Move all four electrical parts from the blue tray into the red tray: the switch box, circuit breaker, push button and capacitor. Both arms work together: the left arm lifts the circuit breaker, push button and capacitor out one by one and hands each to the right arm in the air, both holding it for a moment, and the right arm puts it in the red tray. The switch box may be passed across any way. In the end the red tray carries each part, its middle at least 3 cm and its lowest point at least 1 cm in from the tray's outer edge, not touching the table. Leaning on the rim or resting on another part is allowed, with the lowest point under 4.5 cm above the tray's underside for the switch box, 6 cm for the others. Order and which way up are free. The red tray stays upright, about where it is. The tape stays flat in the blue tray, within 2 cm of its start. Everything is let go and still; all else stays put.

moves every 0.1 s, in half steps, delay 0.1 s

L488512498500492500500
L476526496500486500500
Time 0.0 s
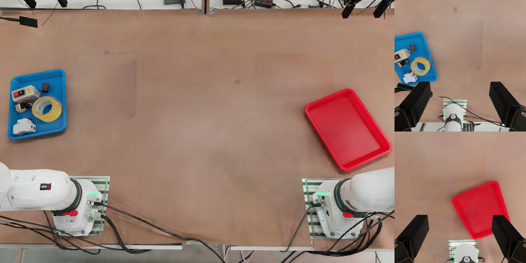C572 R621655396503599490600496498083e630590286 L377643398501600495600499503083e370590284

L448556489500468502500
L426580484502454502500
L401606474502438504500
L387620462504428504500
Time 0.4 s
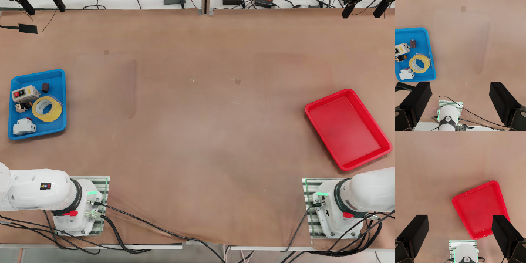C572 R621655396503599490600496498083e630590286 L370651399501600495598500518083e369590284

L379628451504422504500
L377630447504420504500
L379630448504420504500
L381630450504420504500
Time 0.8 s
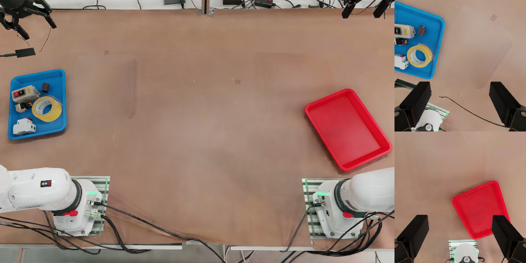C572 R621655396503599490600496498083e630590286 L348675395501600495581502558083e366589281

L381628454504420504500
L383628458504420504500
L381628462504418504500
L381632468504418504500
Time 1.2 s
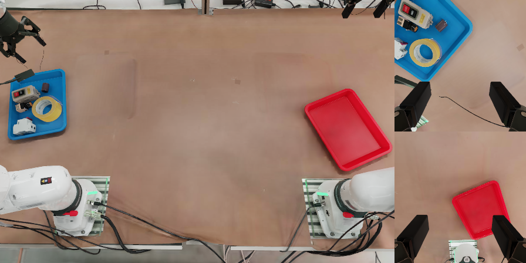C572 R621655396503599490600496498083e630590286 L332692389501600497556502583083e364589281

L381636474502420504500
L380638476502420502500
L380638480502420502500
L380638482502418500500
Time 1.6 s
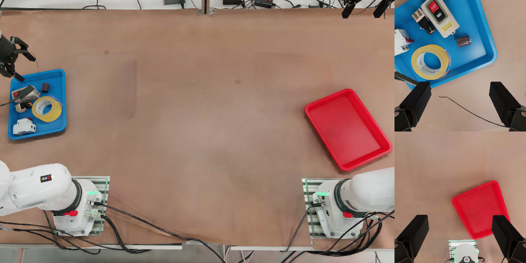C572 R621655396503599490600496498083e630590286 L310715383499600498513502599083e358592288

L386632484504420498500
L390628486504424498500
L410602492504438500500
L428576501502450500500
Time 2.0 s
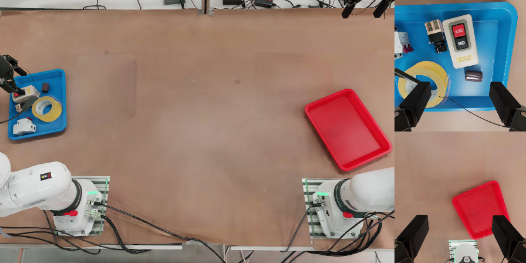C572 R621655396503599490600496498083e630590286 L295733379500600499479501598083e352597297

L458540511502470500500
L480514518502482498500
L492498520504490498500
L496490516504494498500
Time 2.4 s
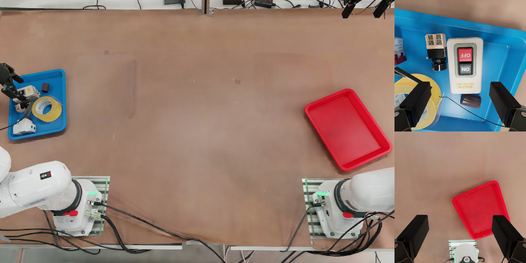C572 R621655396503599490600496498083e630590286 L289741377499600498464501593083e348601303

L498492512
L500494510
L500494508
L500496504
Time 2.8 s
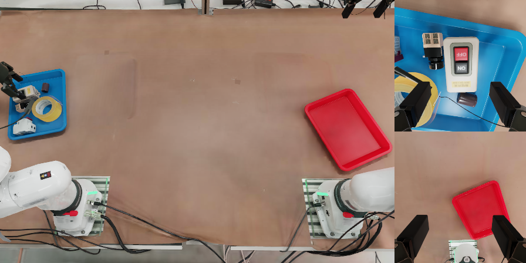C572 R621655396503599490600496498083e630590286 L288740379500600500463500593083e348601304

hold
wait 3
L506514500
L508526502
L508546504
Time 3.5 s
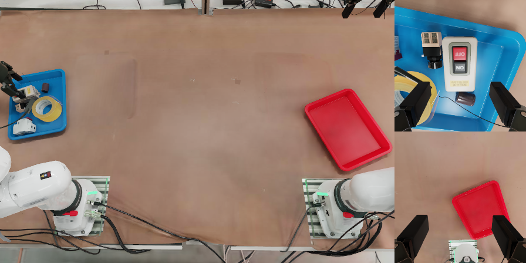C572 R621655396503599490600496498083e630590286 L288740379500600500462500592083e348602304

L504564506
L500572508
L496574510
L494566510
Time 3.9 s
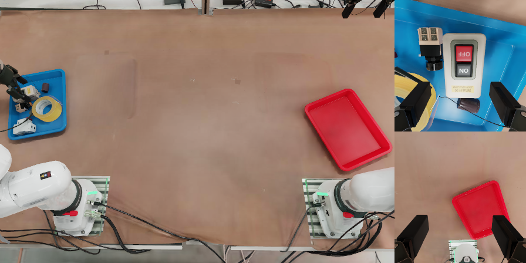C572 R621655396503599490600496498083e630590286 L290749379501600499461502592083e346605308

L492556510
L494538508502504502500
L494524504504506502500
L496512506504506502500
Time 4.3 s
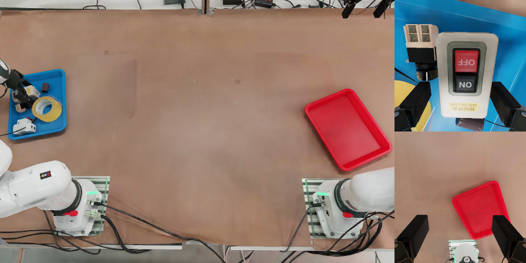C572 R621655396503599490600496498083e630590286 L290756379501600498460503592083e345608311

L496504506504506502500
L496502506504506502500
L496502506504506502500
L496502506504506502500
L496502506504506502500
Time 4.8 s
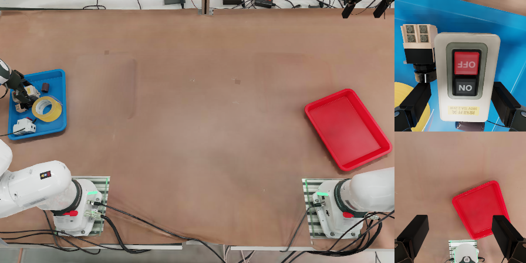C572 R621655396503599490600496498083e630590286 L290756379501600498460502592083e344609312

L498502504504506502500
hold
L500504498
L502504494
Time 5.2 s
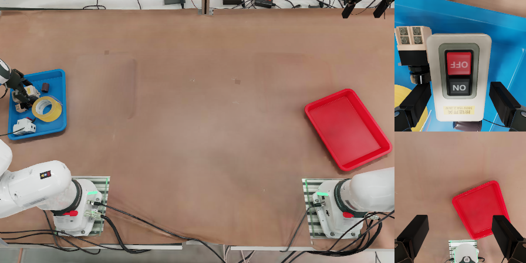C572 R621655396503599490600496498083e630590286 L289756380500600500462500593083e344609312

L502502494
L502500496
hold
hold
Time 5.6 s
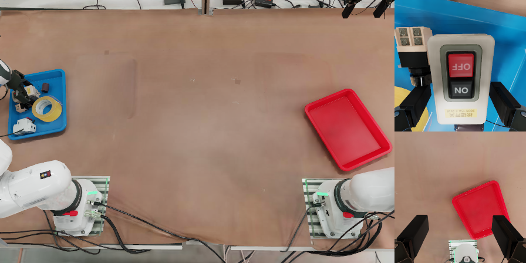C572 R621655396503599490600496498083e630590286 L289757379500600500462500593083e344609312

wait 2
R490504498 L502498500500500500460
R480506496500500504500 L502498500500500500460
R456514491502500508500 L502478500500500500460
R432520487502500514500 L502460498500500500460
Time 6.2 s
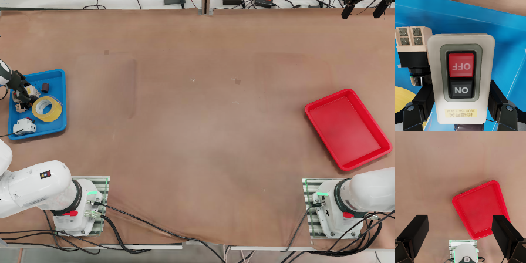C572 R621655396503599490600496498083e629590286 L289757380500600500462500593062e344609312

R408526482504502518500 L502420498500500500460
R394528476504504520500 L502384496498500500460
R389526470504504522500 L516364490498502498460
R389526464504504522500 L526356485496506498490
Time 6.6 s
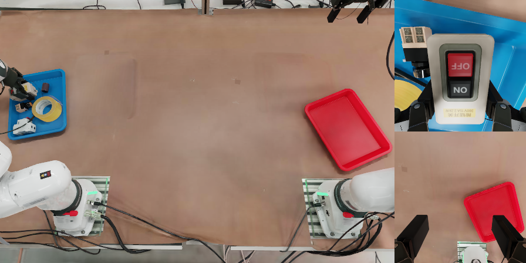C572 R607661395495599490600505499083e628590285 L289747381501600502462499593057e346605307

R389524462506504522500 L562382477494516496490
R391524462506506522500 L593412468494526494490
R391524462506506522500 L631442463494536490490
R391524462504506524500 L657460459496544488490
